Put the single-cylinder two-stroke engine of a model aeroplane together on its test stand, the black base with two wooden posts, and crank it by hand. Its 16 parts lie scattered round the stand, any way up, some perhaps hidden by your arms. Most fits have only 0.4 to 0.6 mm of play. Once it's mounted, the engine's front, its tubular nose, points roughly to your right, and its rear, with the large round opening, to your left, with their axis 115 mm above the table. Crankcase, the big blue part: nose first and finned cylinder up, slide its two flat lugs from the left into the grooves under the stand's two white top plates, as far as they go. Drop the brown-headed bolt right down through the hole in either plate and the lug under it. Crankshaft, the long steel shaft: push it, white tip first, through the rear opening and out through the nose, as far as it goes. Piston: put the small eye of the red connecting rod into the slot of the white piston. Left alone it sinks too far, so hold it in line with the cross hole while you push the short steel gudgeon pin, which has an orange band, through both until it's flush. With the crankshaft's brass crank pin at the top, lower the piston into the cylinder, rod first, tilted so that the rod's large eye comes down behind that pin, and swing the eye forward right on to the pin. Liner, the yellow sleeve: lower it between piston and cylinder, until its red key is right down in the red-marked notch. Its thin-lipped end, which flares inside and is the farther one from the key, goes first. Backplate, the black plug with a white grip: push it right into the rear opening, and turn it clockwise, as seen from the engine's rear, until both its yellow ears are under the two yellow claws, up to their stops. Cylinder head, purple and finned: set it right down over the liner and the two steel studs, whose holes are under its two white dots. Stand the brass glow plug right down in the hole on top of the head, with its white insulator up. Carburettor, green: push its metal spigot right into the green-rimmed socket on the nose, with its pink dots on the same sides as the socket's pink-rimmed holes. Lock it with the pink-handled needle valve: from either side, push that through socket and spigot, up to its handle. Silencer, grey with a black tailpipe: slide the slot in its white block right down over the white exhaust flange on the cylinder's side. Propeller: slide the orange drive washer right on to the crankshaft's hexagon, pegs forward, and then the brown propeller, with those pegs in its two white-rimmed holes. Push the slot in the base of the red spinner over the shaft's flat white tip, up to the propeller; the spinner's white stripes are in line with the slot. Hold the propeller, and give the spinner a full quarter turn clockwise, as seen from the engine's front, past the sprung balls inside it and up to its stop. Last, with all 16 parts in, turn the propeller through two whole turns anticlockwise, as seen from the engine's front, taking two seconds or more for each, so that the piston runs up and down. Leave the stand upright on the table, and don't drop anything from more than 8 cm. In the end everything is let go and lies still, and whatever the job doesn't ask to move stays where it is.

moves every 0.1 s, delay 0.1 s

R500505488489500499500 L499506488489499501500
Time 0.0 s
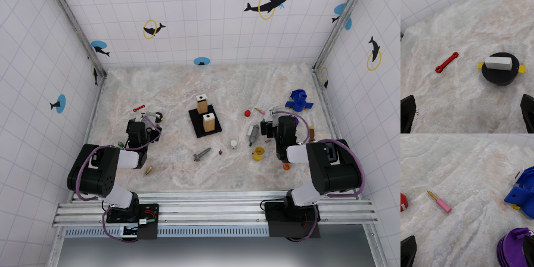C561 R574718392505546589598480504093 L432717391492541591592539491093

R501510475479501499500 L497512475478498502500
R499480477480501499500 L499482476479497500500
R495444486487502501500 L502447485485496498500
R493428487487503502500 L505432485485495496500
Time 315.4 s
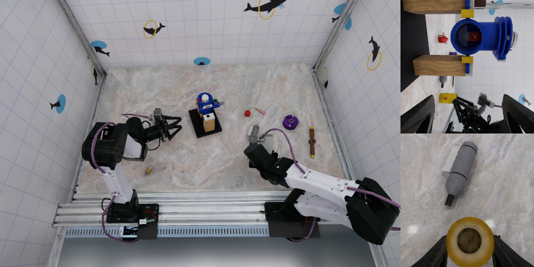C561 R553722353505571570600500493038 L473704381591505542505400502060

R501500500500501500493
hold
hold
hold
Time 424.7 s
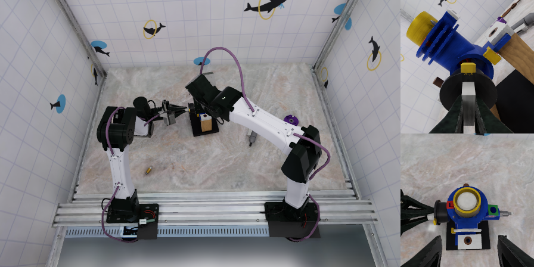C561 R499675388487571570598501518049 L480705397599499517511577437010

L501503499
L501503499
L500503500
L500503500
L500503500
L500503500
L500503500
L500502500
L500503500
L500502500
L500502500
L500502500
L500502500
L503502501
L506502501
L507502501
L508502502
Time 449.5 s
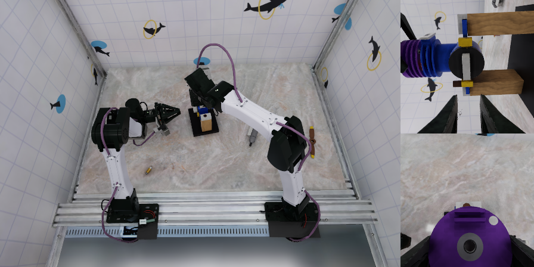C561 R496685402487572569598500518063 L472707395599501516498600503020

R499502500
R499503500
R499504500
R499504500
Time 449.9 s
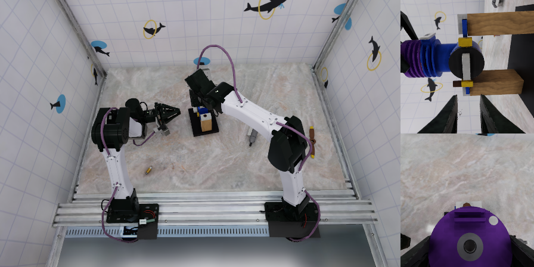C561 R496686402487571569598501518063 L472707395599501516498600503020

R500504500
R500506500
R500506500
R500506500
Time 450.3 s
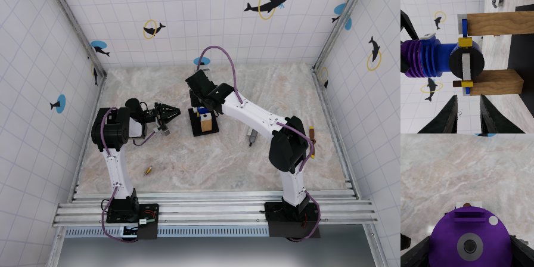C561 R496686402486571569598501518063 L472707395599501516498600503020

R500506500
R500506500
R499506500
R500506500
R500506500
R500506500
R499506500
R499505500
R500505500
R500505500
R500505500
R500505500
R500505500
R500505500
R500505500
R500505500
R499505500
R500500500500500500490
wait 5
R500501499500500500514
R500501500500500500512
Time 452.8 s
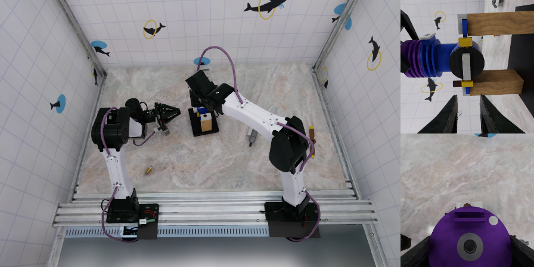C561 R496686402486570570598502518065 L472707395599501516498600503020

R500499500500500500508
R499495501
R499495501
R499495501
R499495501
R499495501
R499495501
R499495501
R499495501
R499496501
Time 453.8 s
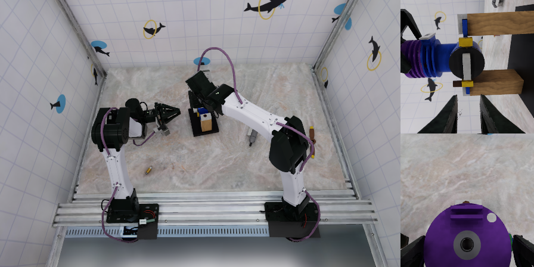C561 R496687402486571569598501518075 L472707395599501516498600503020

R500498500
hold
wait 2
R505495488498501498500 L500505508484494500500
R510490476496501496500 L500510515468488500500
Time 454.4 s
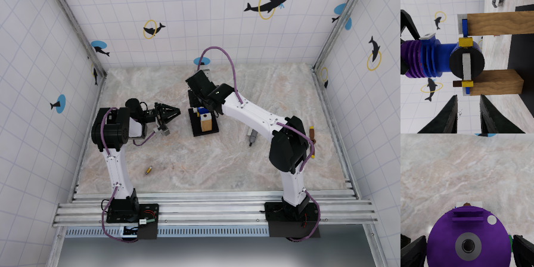C561 R496686402486570570598502518075 L472707395599501516498600503020

R512475463497501497500 L499510519455482500500
R513457454500501499500 L499503520451479500500
R513446458503501502500 L498498515450477501500
R513446466505502503500 L498500510449476502500
